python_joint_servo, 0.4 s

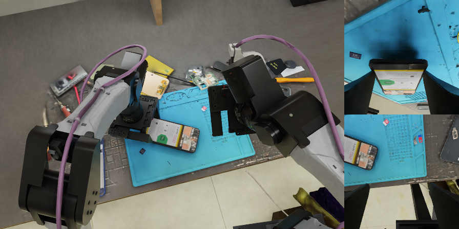R joints 25 73 66 -55 12 22, 261 -133 178, 51 0 -86, 0 -100 0, 87. L joints -20 114 78 -55 5 -89, 316 59 30, -4 -8 -100, 93 -36 -1, 70. Camera 50 38 809, 36 -5 -93, -13 -99 0
right.servo_j([0.435, 1.271, 1.148, -0.958, 0.212, 0.383])
right.gripper.move(0.087)
left.servo_j([-0.356, 1.987, 1.353, -0.952, 0.088, -1.562])
left.gripper.move(0.070)

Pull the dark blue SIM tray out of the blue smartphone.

right.servo_j([0.615, 1.352, 1.008, -0.785, 0.335, 0.602])
left.servo_j([-0.327, 1.940, 1.279, -0.904, 0.116, -1.770])
left.gripper.move(0.059)
